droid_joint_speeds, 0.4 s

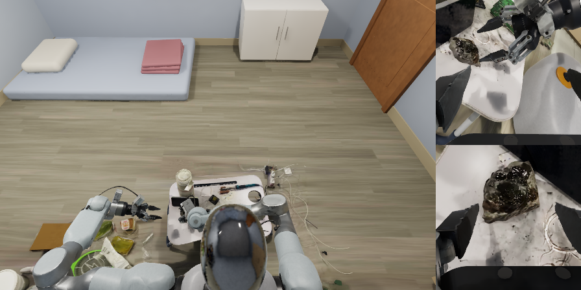R joints 4 87 -69 90 113 -24 62, 418 210 33, 41 29 -87, 59 -81 0, 73. L joints 20 -10 35 -74 -67 14 80, 369 332 159, 6 -89 -46, -73 -35 58, 91. Camera -69 35 1277, 63 0 -78, 1 -100 0

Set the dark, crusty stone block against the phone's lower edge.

[0.21, -0.32, 0.19, 0.47, 0.57, -0.22, 0.37, 0.06, 0.00, 0.00, 0.00, 0.00, 0.00, 0.00, 0.00, 0.00]
